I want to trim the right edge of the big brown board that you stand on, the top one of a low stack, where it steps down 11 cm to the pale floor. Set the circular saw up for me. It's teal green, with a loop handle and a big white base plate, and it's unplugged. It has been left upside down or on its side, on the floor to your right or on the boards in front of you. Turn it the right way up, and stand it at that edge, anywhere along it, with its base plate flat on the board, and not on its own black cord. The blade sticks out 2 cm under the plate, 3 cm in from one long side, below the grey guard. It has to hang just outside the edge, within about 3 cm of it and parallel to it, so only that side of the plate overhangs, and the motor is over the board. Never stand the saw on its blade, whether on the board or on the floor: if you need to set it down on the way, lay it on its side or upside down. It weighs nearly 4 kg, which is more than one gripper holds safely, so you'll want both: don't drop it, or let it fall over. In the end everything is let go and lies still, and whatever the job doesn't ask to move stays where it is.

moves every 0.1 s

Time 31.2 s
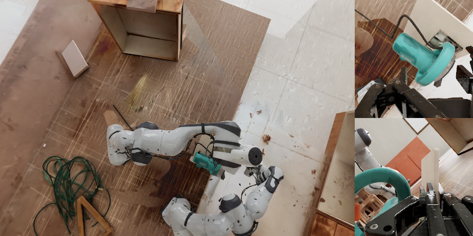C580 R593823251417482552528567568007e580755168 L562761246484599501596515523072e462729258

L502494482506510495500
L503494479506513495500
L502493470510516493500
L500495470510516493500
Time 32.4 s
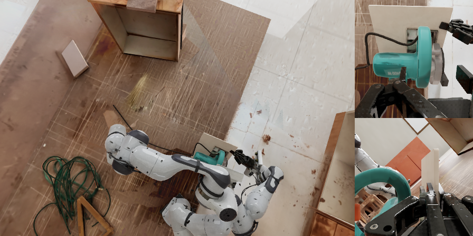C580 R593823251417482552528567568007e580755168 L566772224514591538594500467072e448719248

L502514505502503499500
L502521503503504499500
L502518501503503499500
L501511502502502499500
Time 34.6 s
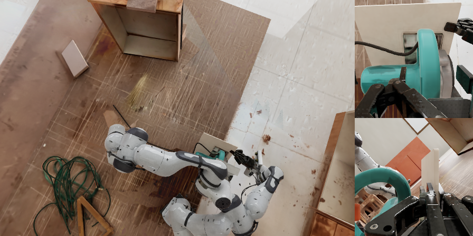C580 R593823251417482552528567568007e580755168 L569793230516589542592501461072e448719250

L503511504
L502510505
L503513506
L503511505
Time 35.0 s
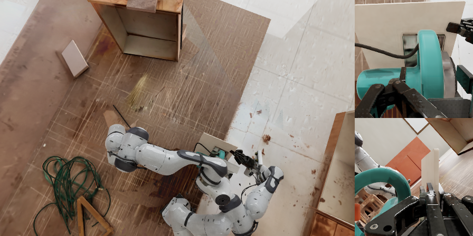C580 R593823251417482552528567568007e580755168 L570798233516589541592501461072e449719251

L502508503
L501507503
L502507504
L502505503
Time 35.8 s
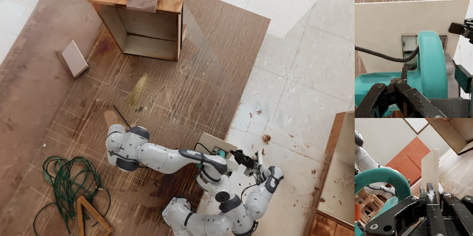C580 R593823251417482552528567568007e580755168 L571803235517589541592501461064e450720252

L500500501500501500460
L500500501500500500460
L500500500500500500460
L500500499500500499460
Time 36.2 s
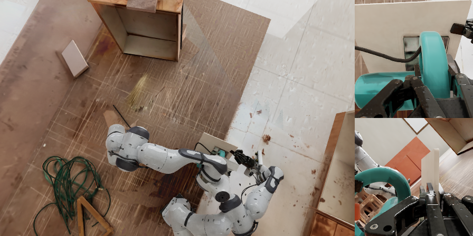C580 R593823251417482552529567568007e580755168 L570803235516589542592502461037e450720252

L502500498499500499463
L502500498499500499463
L502500499499500500463
L502500499
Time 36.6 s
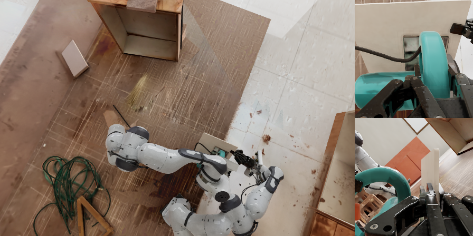C580 R593823251417482552529567568007e580755168 L570803235516589542592501461037e450720252

L502500499
L502500499
L502500499
L502500499
L502500499
L502500499
L502500499
L502500499
L502500499
L502500499
L502500499
L502500499
L502500499
L502500499
L502500499
L502500499
R500501502 L502501501
R501502503499499501492 L501501504498500500490
R502506507497499502492 L504503509496500501490
R503508510495499502492 L505504513495500502490
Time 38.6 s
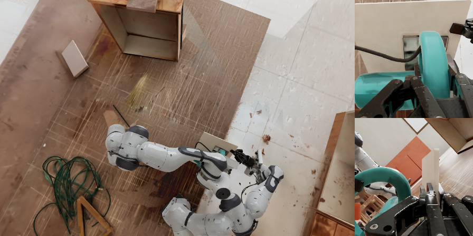C580 R594824252417483552527570566007e580757169 L571803237516591538592501461037e450720253

R504512513493500503492 L507506517494500503490
R505513515493500503492 L507507519493500503490
R505515516492500504492 L508509521492500504490
R505516515492499504492 L508509521492500504490
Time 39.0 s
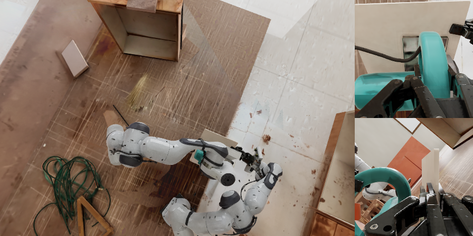C580 R595830257417484554524577559007e581762171 L574806244513595530592500461037e452720257

R505516514492500504492 L508510520492500504490
R506516513492500503492 L508510519492500504490
R505516512492500503492 L508511518491500504490
R505516512492499504492 L508511518491500505490
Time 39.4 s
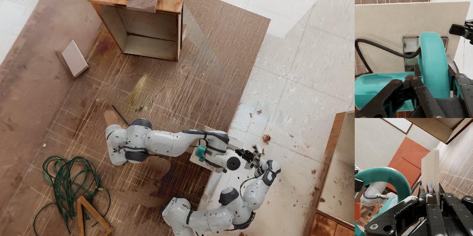C580 R598838263418488556519586548007e582769174 L578812253507598517592500461037e456724263

R505516512492500504492 L508512518491500505490
R505516511493500504492 L508512517492500504490
R505515510493500504492 L507512516492500504490
R504515510493500504492 L507512515492500504490
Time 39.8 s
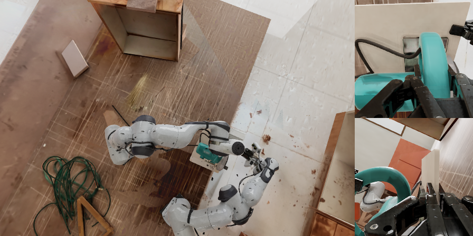C580 R599846267418490557516591539007e583776176 L580817260502600507592500461037e461728267

R504516509492500504492 L507513515491500504490
R504516509492500504492 L507513514491500504490
R504516508492499504492 L507513514491500504490
R504516508493500504492 L507513513491500504490
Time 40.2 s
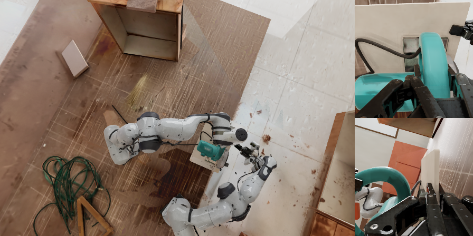C580 R600856270419494558510596525007e582785178 L583826268497600493592500461037e467736274

R504516507493500504492 L507514512492501504490
R504515507493500504492 L507513512492501504490
R503514506493500504492 L506513511492500504490
R502514506493500504492 L505513510491500504490
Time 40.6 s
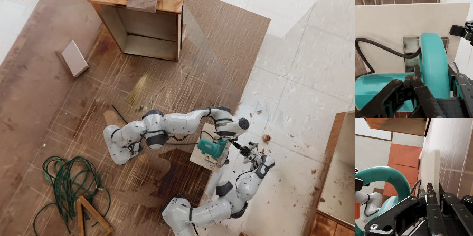C580 R601864272419496559506599514007e582793179 L586834273492598481592501461037e473746279

R502512505494500504492 L505511509492500503490
R502511504494500504492 L505510508493500503490
R502503503497500503492 L503503503496501502490
R502502503498500502492 L503502502496501502490
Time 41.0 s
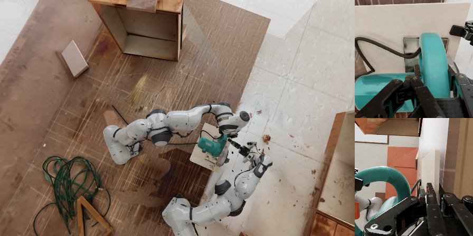C580 R601870272419498559502600506007e581798179 L587839276488596474592501461037e476754282

R502501503498500502492 L502502503496500502490
R502502504497500502492 L502502503497500501490
R501501504498500502492 L502502503497500501490
R502498502499500502492 L502499500
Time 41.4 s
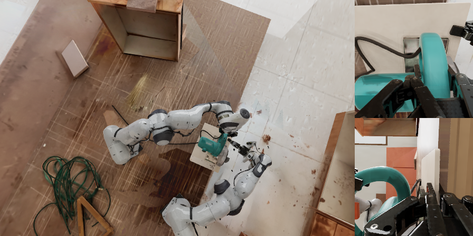C580 R602873273419499559501600502007e580802179 L588842278487594470592501461037e478760283

R502500502 L502500500497501501490
R502500503499500502492 L502500501
R501500503 L502500501497500501490
R501501503498500501492 L502502501
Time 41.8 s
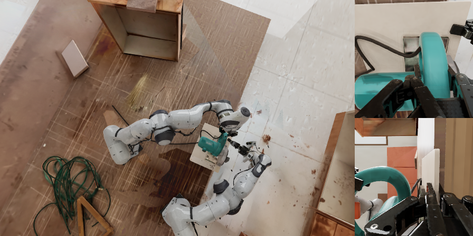C580 R602874273419499558499600501007e579804179 L588843278485593467592501461037e480763283

R501502503 L502503502
R501503503 L502504502
R501503503 L502504502500501500490
R501503503 L502504502
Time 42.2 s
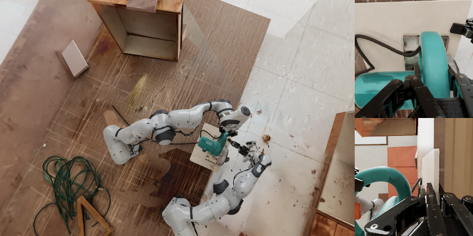C580 R602874273419499558498600500007e579805179 L588843278485593465592501461037e480765283

R501503503 L502504502
R501503503 L502504502
R501503503 L502504502
R501503503 L502504502
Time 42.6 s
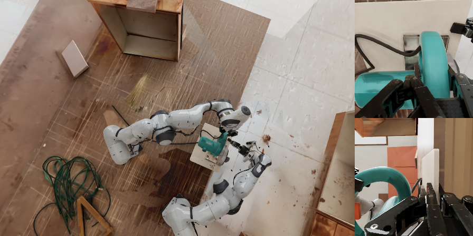C580 R602874273419499558498600500007e579805179 L588843278484592465592501461037e481766283

R501503502 L502504502
R501503502 L501504501
R500503501 L501504501
R500503501 L501504501
R500503501 L501504501
R500503501 L501504501
R500503501 L501504501
R500503501 L501504501
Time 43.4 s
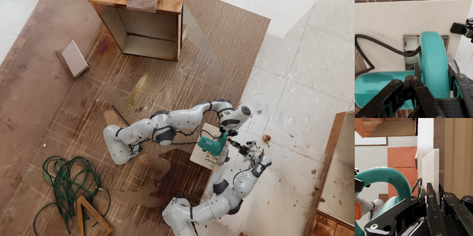C580 R602874273419499558498600500007e579806179 L588843279484593465592501461037e481766283

R500503501499501500532 L501504501500500499533
R500503501499501500532 L501504501500500499533
R500503501499501500532 L501504501500500499533
R500500497500499500522 L496501498500501502526
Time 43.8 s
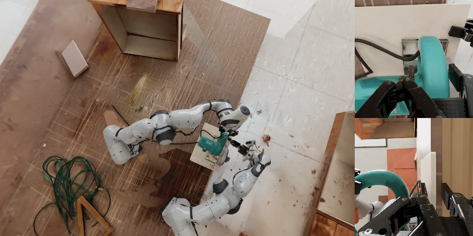C580 R602875274419499559498600499031e579805180 L589845279486593466592500461057e481766283

R502499496500500500513 L497496498500500501517
R500500497 L499498499500500501508
hold
hold
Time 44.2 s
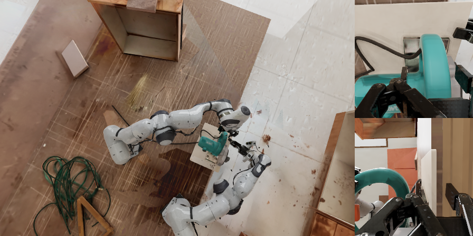C580 R602875273419499559498600499040e579805179 L588845279485593466592501461070e481767283

hold
hold
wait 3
R503500497 L500497500
R505500494 L500494499
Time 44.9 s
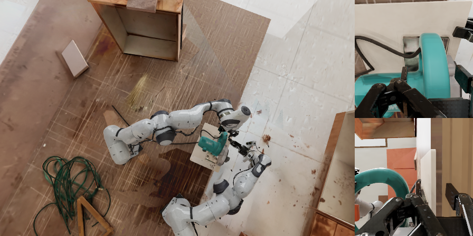C580 R602875273419499559498600499040e579805179 L588844279485593466592501461069e481767283

R510499486 L499486498
R513498480 L499480497
R517496475 L497475497
R517494474 L496474497
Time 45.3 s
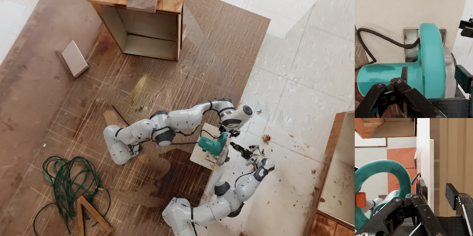C580 R607875266420500559499600499040e581806175 L588837278485593466592501461069e480764282

R514488473 L493473497
R511483472 L489473497
R508479473 L487475497
R507478474 L487477497
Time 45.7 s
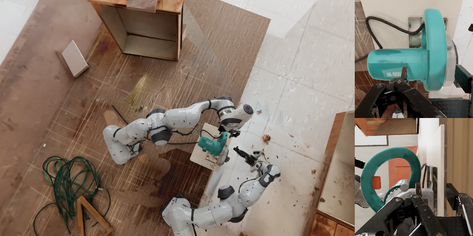C580 R614867254419500559499600499040e585799171 L584824277484593466592501461069e476755283

R503486482 L491484497
R501491488 L494490498
R499497496 L498498499
hold
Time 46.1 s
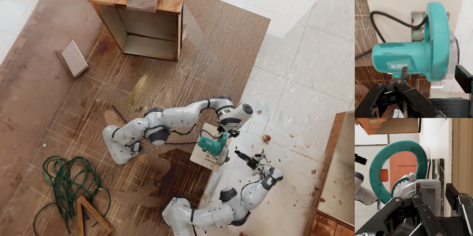C580 R614864249419499559498600499040e586793169 L582820276484593466592501461069e474750283

hold
hold
hold
hold
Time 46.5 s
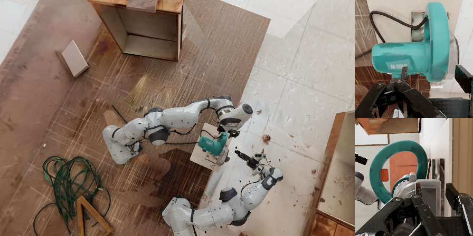C580 R614864249419499559498600499040e586793169 L582820276484593466592501461069e474750283

hold
hold
hold
hold
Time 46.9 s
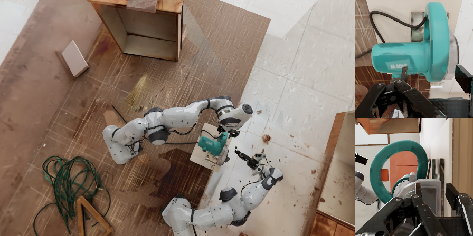C580 R614864249419499559498600499040e586793169 L582820276485593465592501461069e474750283

hold
hold
hold
hold
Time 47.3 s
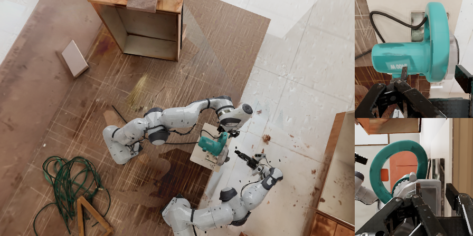C580 R614864249419499559498600499040e586793169 L582820276485593466592501461069e474750283

done
